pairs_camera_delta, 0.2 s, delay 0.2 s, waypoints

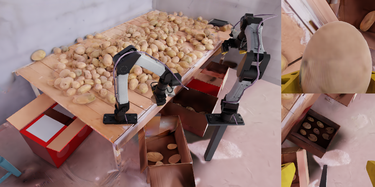R 548 -248 1145, 2 37 93, 100 -1 -1, 94. L 100 35 1194, -15 56 82, 26 82 -51, 66. Camera 1325, 0 -75 -66

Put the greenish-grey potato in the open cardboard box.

R: position x=+0 y=+0 z=+0 | L: position x=+20 y=+47 z=-38 rotation rx=+0.5 ry=-0.6 rz=-3.3 grip=-42
